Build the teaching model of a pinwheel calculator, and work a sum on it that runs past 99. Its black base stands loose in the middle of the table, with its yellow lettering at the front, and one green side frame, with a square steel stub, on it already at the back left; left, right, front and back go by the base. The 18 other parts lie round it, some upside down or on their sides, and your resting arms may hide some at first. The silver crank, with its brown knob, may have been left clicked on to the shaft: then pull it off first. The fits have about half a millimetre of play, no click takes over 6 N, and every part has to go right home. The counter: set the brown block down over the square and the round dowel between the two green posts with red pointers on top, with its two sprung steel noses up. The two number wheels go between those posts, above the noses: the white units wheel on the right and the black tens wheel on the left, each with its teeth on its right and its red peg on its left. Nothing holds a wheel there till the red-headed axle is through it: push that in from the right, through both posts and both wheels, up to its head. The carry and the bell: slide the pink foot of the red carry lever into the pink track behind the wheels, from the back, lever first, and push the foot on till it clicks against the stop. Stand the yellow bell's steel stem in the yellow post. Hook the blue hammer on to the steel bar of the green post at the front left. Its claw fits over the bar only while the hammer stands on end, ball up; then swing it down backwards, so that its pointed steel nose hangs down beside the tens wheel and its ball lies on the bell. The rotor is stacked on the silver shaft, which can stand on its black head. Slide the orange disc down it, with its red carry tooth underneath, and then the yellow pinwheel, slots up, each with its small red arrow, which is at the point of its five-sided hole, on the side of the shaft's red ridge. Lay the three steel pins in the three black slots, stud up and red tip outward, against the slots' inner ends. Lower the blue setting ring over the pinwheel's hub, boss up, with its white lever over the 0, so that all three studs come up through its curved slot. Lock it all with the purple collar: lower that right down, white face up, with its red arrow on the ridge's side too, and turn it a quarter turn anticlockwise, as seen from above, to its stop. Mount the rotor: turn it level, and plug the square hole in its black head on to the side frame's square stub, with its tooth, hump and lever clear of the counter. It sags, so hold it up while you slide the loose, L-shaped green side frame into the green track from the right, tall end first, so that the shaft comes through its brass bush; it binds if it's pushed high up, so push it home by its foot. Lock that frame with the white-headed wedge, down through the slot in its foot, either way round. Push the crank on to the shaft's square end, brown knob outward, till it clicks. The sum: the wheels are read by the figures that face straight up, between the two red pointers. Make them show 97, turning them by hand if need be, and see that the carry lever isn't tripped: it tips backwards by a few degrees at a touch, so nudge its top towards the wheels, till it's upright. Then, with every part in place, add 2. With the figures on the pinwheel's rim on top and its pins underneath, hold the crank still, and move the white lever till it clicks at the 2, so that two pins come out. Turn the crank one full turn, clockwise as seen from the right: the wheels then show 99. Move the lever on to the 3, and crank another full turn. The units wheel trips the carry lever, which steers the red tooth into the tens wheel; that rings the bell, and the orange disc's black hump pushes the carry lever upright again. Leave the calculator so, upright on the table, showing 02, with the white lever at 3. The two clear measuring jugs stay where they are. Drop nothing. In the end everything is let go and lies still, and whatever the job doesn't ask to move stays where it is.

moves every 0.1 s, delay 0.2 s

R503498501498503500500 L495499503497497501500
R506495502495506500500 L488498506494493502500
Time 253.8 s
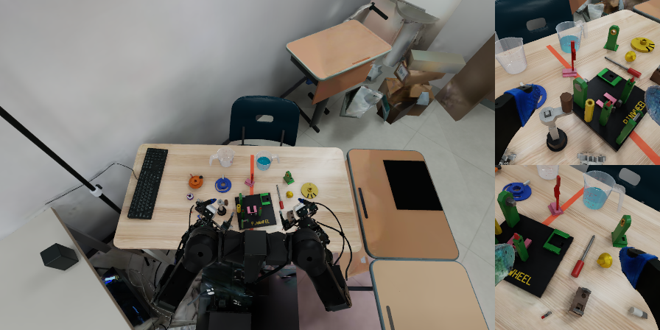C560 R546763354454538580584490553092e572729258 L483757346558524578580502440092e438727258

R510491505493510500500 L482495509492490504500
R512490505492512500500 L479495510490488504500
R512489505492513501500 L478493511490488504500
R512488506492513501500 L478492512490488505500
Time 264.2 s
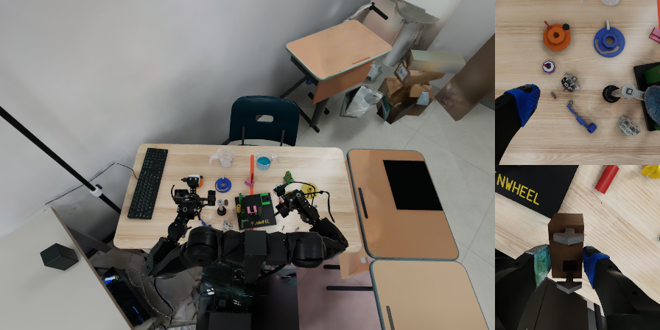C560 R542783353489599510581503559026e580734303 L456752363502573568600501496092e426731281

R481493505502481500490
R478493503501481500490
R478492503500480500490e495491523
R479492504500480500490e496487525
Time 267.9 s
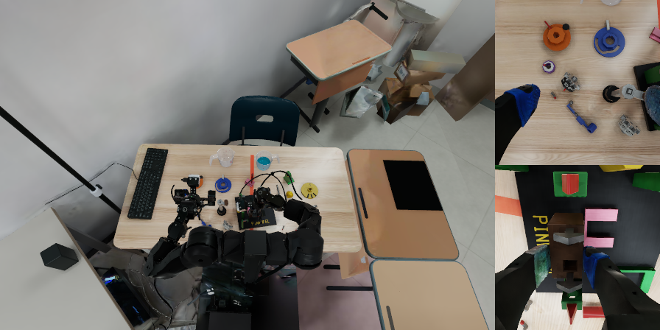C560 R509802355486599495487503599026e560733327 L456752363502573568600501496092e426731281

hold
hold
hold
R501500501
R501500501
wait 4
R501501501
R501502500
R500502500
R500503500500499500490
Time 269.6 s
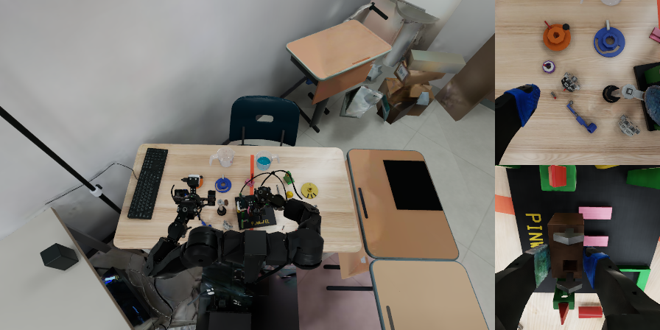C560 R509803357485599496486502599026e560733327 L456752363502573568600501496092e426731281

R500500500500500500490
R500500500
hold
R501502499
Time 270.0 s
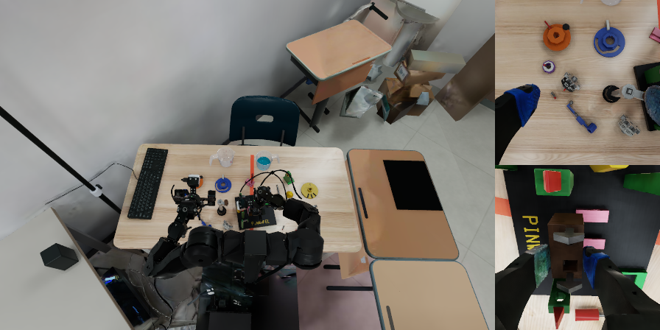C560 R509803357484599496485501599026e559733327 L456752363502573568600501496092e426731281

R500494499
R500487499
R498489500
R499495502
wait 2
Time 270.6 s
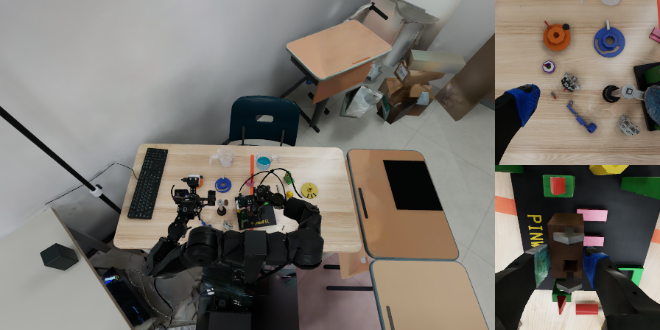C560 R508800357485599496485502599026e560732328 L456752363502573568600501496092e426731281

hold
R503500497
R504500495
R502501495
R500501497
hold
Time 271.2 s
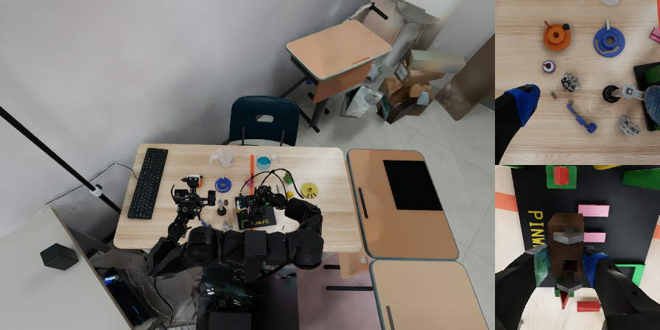C560 R509800357485599497485501599026e561732327 L456752363502573568600501496092e426731281

hold
R500500498
R499500497
R499501497
hold
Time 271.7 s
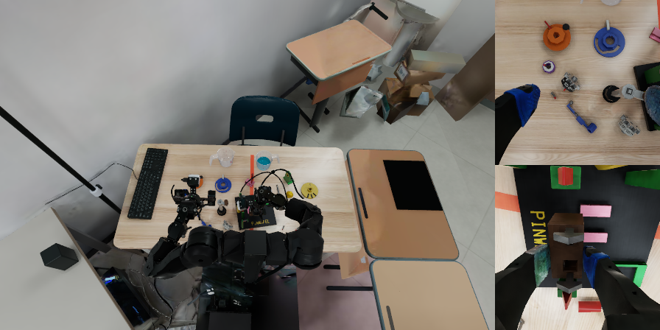C560 R509800356485599497485501599026e561732327 L456752363502573568600501496092e426731281

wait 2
R500502499
R500503500
R501504500
R501504500
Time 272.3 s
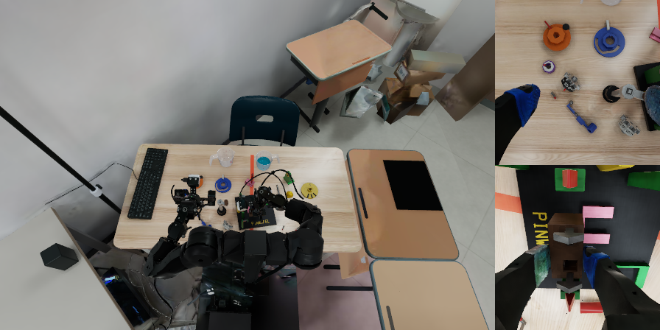C560 R509800356485599496486502599026e561732327 L456752363502573568600501496092e426731281

R500504499
R500504499
R500505500499500500490
R500505500
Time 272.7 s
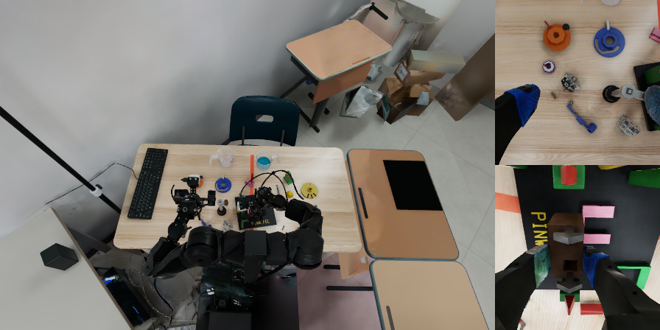C560 R510801356485599496486501599026e561733326 L456752363502573568600501496092e426731281

R500504500
R500504499
R500506499
R500508499
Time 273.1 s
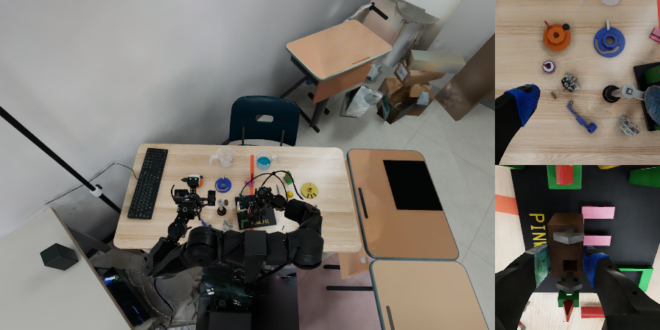C560 R510802356484599496487502599026e561733326 L456752363502573568600501496092e426731281

R500507499
R500507499
R501508499
R501507500
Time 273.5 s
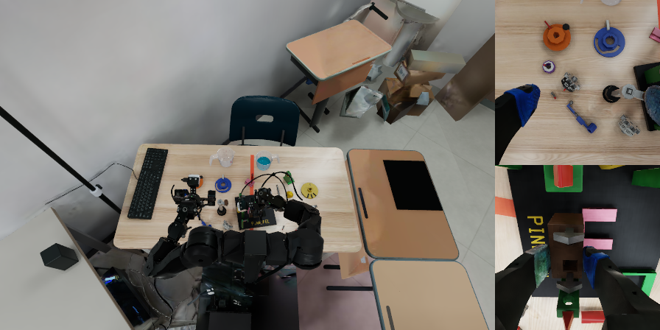C560 R509804356484599496487502599026e560733326 L456752363502573568600501496092e426731281

R501507500
R501508500
R501507500
R501505499
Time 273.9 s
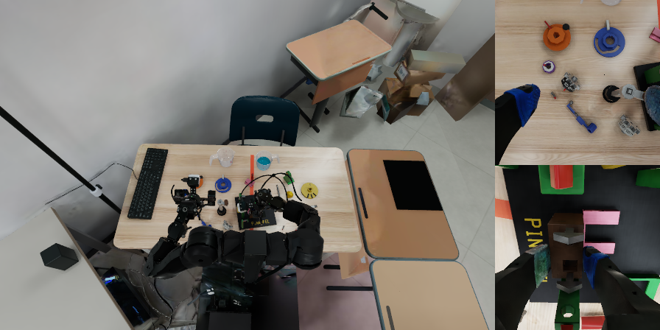C560 R509807356484599496487502599026e559734326 L456752363502573568600501496092e426731281

R501504500
R501505499
R501505499
R501503499
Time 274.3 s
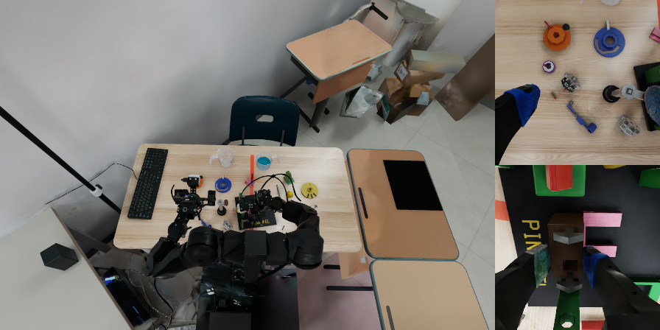C560 R509808356484599496487502599026e558734326 L456752363502573568600501496092e426731281

R501502500
R500500500
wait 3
R500501500500500500514
R500500500500500500512
R500500500500500500509
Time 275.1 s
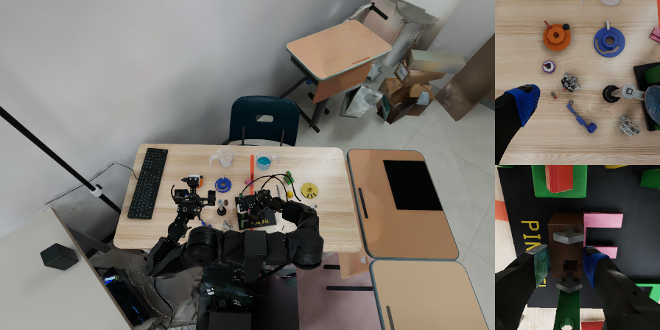C560 R509809356484599496486502599027e558734326 L456752363502573568600501496092e426731281

hold
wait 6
R503487500
R505473501
R504455504
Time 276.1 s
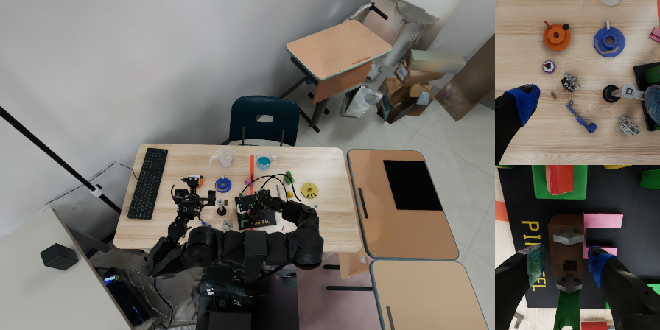C560 R509809356484599496486502599037e558734326 L456752363502573568600501496092e426731281

R503446503
R503444503502503502500
R506447503504507503500
R512468504505513504500
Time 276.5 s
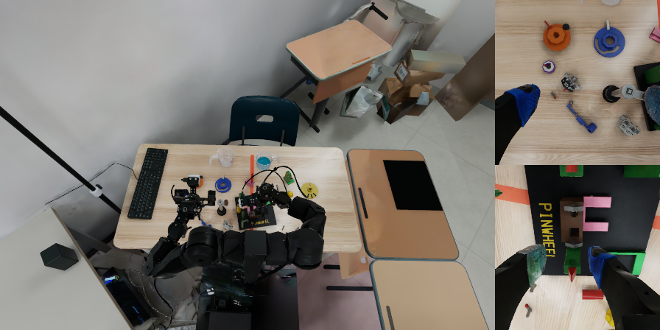C560 R511791356484599495488503599037e565730327 L456752363502573568600501496092e426731281

R513486504505516506500
R516498501504517505500e522495486
R515499502504517505500e520496485
R515500502504517505500
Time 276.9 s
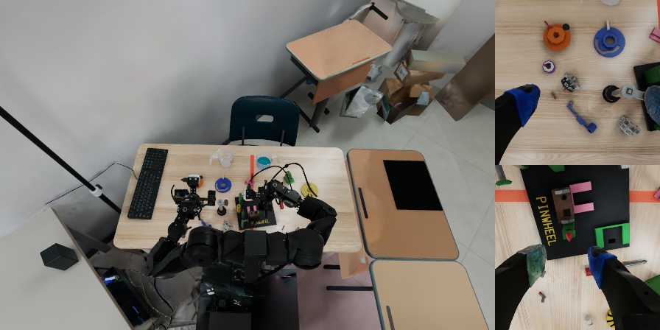C560 R515779358479598504504497600037e572726325 L456752363502573568600501496092e426731281

R515501501504518506500
R516500502505518505500
R515500503505518505500
R514500502504517506500
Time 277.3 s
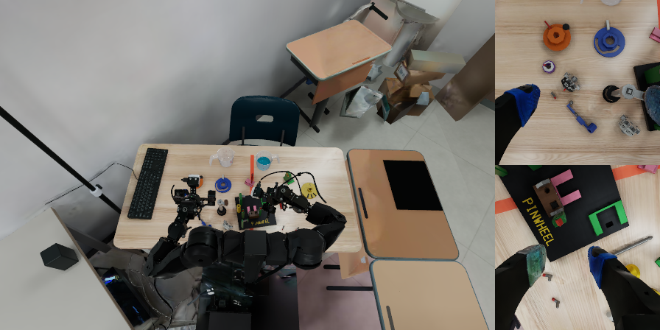C560 R522779360474595517533492594037e580726318 L456752363502573568600501496092e426731281

R515500502504517506500
R516499503505518505500
R516500503505518505500
R515500502504517505500
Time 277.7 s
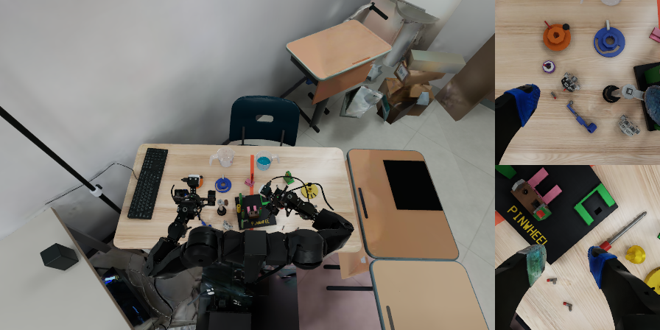C560 R528779361473591531557490581037e585725311 L456752363502573568600501496092e426731281

R516500502504518505500
R515499503505518505500
R516500502504517505500
R515500502504517505500
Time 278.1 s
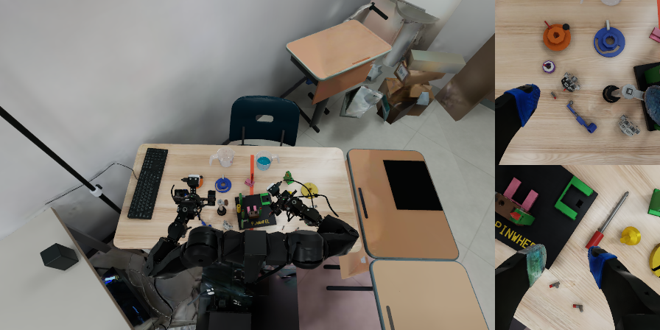C560 R534779363476587544577490563037e588724305 L456752363502573568600501496092e426731281

R516500502504518505500
R515501501504518506500
R516501502504518505500e498507483
R516511502504517505500e493513481
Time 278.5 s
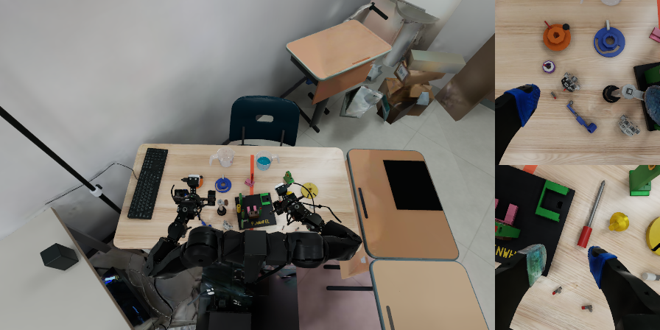C560 R540778365482582555591493541037e589725299 L456752363502573568600501496092e426731281

R513521503505517506500
R511533499501512503500
R506537498500505501500
R503536498
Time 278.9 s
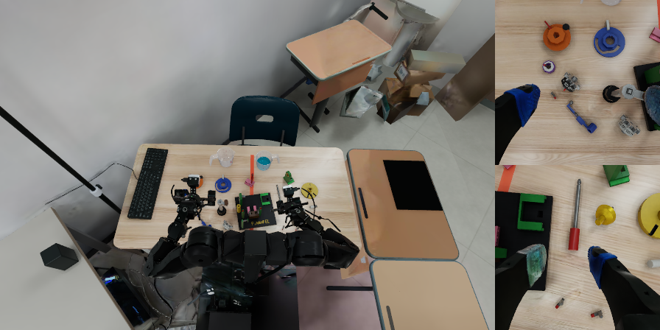C560 R546783366490576564598498518037e586729293 L456752363502573568600501496092e426731281

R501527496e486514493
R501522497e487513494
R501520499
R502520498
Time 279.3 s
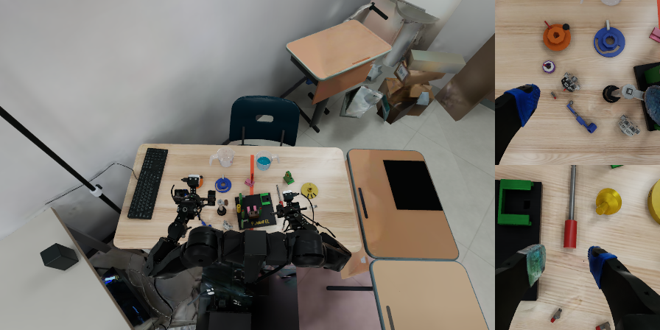C560 R547794366491576564599499516037e582734291 L456752363502573568600501496092e426731281

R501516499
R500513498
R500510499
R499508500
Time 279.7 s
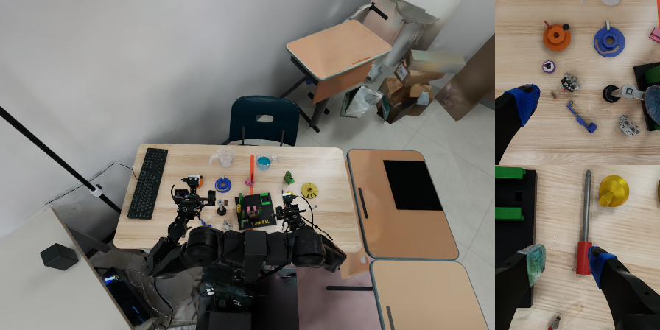C560 R547802366491576564599499515037e578737291 L456752363502573568600501496092e426731281

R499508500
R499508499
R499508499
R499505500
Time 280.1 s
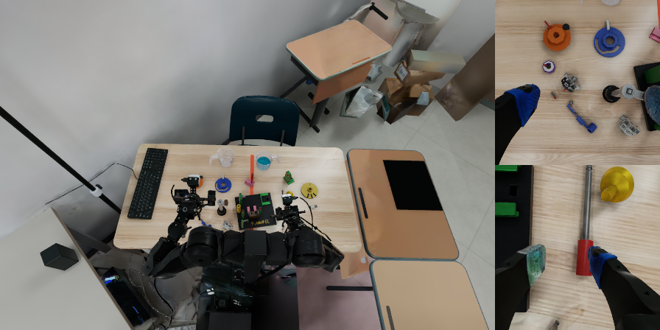C560 R548805366491577564599499514037e577739291 L456752363502573568600501496092e426731281

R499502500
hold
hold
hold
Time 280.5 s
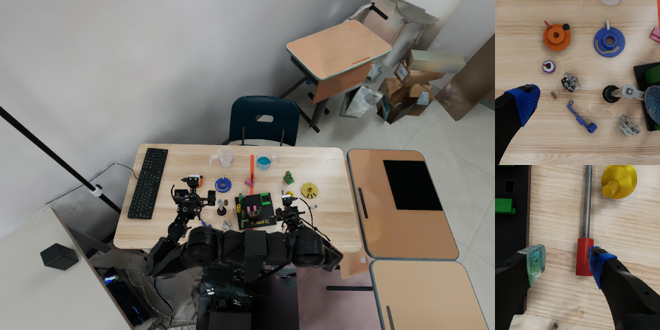C560 R548807366492577564599499514037e576739291 L456752363502573568600501496092e426731281

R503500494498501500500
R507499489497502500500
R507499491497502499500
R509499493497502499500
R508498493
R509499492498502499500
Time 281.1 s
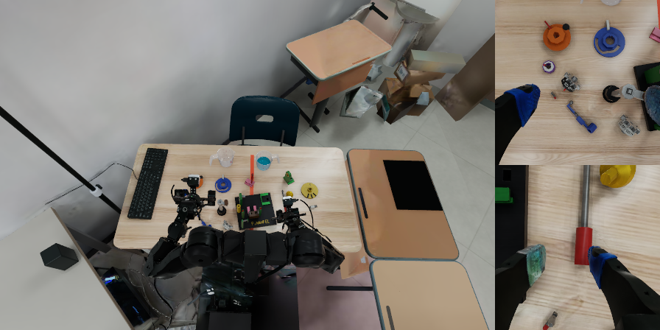C560 R549807363492578562599499514037e577738290 L456752363502573568600501496092e426731281

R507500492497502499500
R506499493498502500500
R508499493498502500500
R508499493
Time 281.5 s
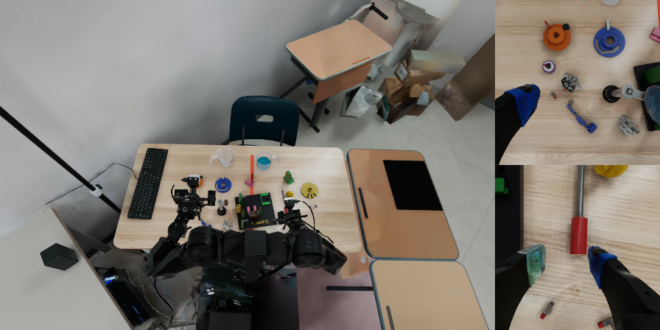C560 R550806361493580560599499512037e579737289 L456752363502573568600501496092e426731281

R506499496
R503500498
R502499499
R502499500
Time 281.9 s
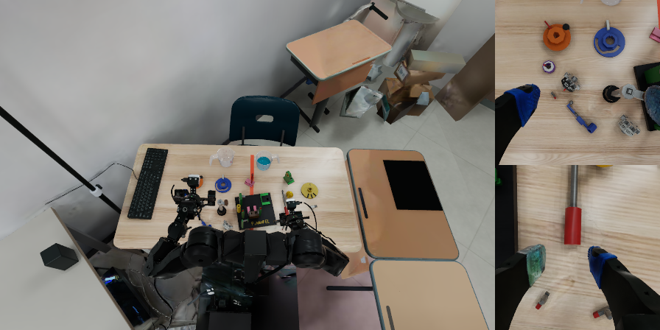C560 R552806359494581559599499511037e580736288 L456752363502573568600501496092e426731281

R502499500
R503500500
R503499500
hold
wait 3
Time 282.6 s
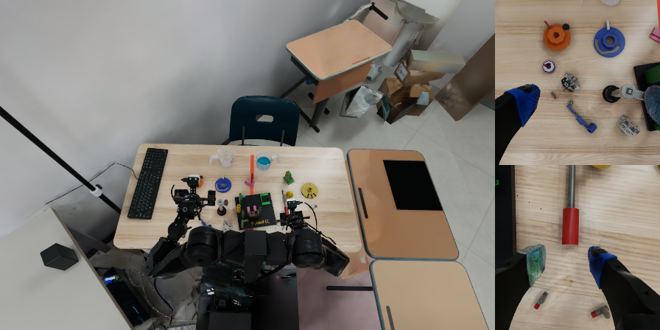C560 R553806359494581559599499511037e580736288 L456752363502573568600501496092e426731281

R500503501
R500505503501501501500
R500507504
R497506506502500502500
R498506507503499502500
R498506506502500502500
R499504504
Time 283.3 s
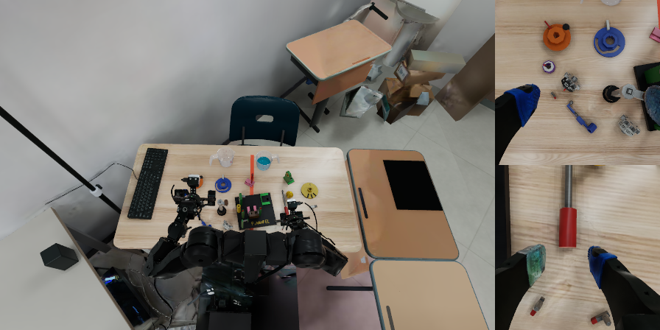C560 R553809360494580560599500510037e579737288 L456752363502573568600501496092e426731281

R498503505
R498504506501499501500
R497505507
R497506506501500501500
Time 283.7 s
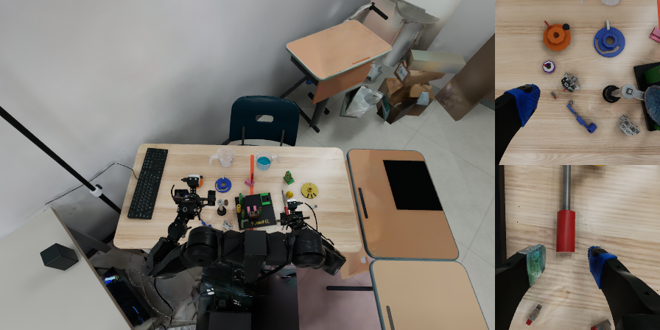C560 R554810361493579561600501510037e578738289 L456752363502573568600501496092e426731281

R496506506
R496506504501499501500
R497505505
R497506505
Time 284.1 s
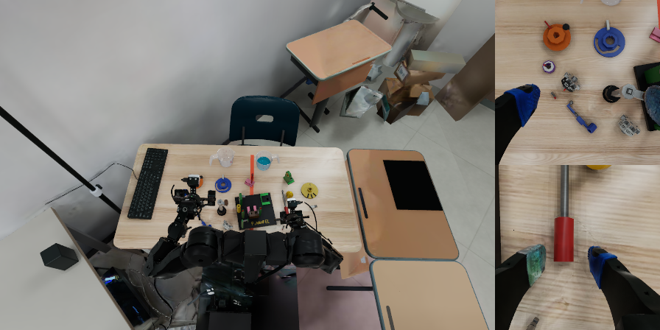C560 R554812363493579561600502509037e576739290 L456752363502573568600501496092e426731281

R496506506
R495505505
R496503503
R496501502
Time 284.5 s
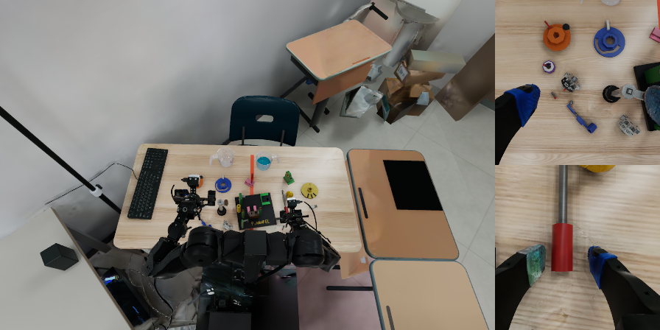C560 R554815365493578562600502509037e574740292 L456752363502573568600501496092e426731281

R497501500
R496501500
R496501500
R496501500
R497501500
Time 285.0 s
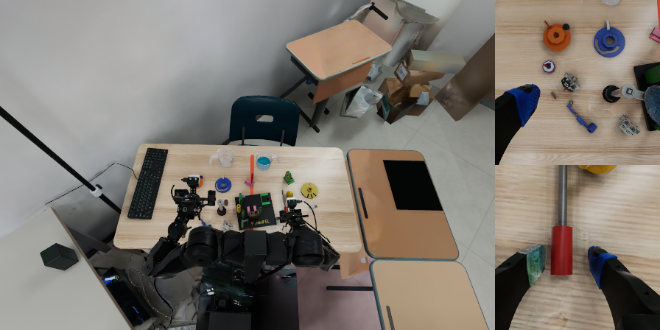C560 R554815365493578562600502509037e574741292 L456752363502573568600501496092e426731281

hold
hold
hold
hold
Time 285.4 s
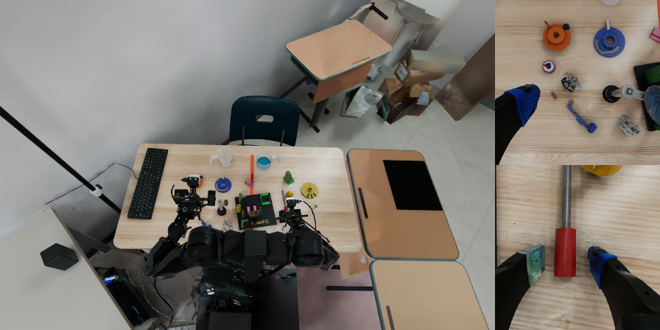C560 R553815366492578562600502510037e574741293 L456752363502573568600501496092e426731281

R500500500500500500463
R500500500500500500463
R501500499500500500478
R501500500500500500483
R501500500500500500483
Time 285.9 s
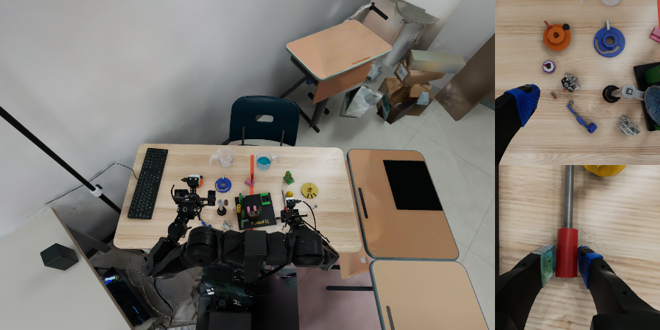C560 R552815366492578562599503510018e574741292 L456752363502573568600501496092e426731281

R501500500500500500483
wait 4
R500488500501498499490
R500477500502496499490
R501476502506490497490
R501482504508485495490
R501489502508483494490
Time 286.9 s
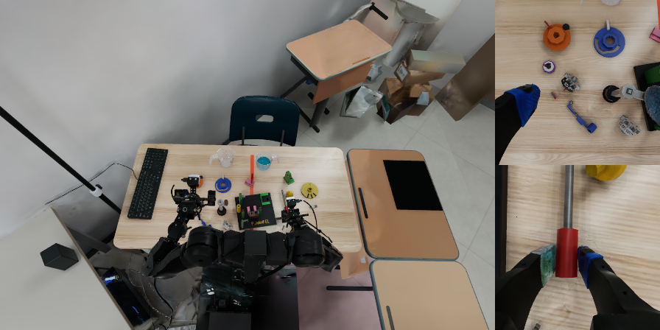C560 R553811365490577563599501515018e577739291 L456752363502573568600501496092e426731281

R499491501509483494490
R501492502509483494490
R502492502508483494490
R503492503508484494490
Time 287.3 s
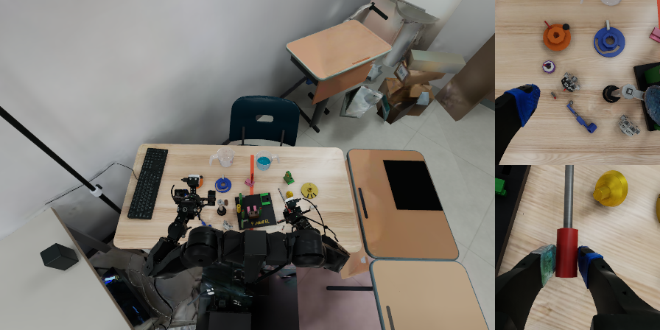C560 R552806365480571567592490538018e581735291 L456752363502573568600501496092e426731281

R502491503509484494490
R502491502509483494490
R503491503508483494490
R503492503508483494490
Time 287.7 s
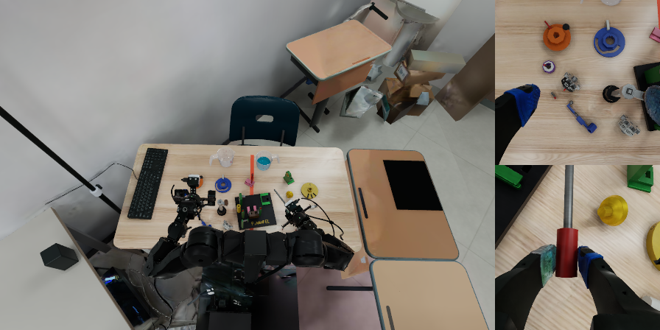C560 R552803366469566569579477557018e584732292 L456752363502573568600501496092e426731281

R503491503509483494490
R503492502509484494490
R503492503508484494490
R502492502508483495490
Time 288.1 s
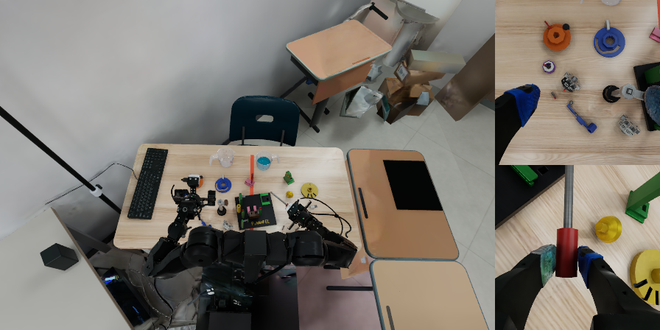C560 R553800366458561567560464571018e587729294 L456752363502573568600501496092e426731281

R502491502509483495490
R503492502508484494490
R502492502508484494490
R502491503509483494490
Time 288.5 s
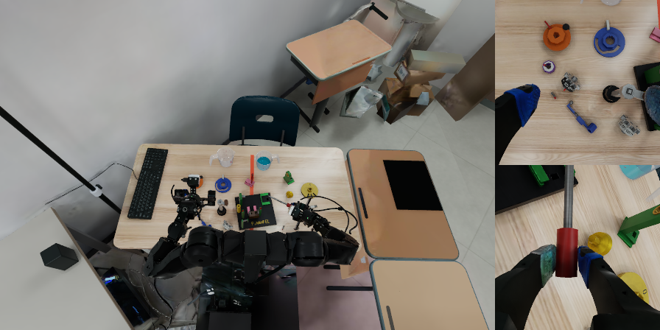C560 R553798366448558562541453578018e588728296 L456752363502573568600501496092e426731281

R503492502509483494490
R503491503509484494490
R503491502509484494490
R498492501509483495490
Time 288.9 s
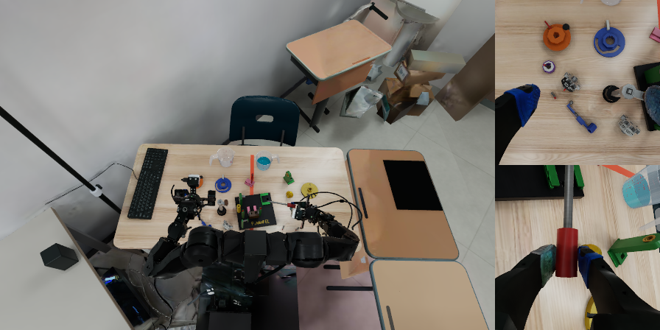C560 R553796365438557554516442580018e588726300 L456752363502573568600501496092e426731281

R495494500509483495490
R492497500505490497490
R490499501502497500490
R489500499
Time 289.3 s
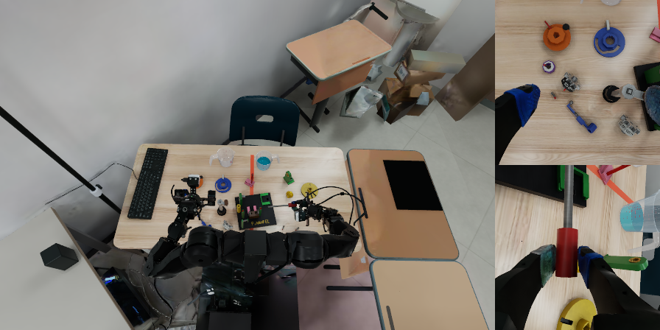C560 R553794364432558545491433573018e588725303 L456752363502573568600501496092e426731281

R488500499
R487500498
R490500498
R493499499e498504497
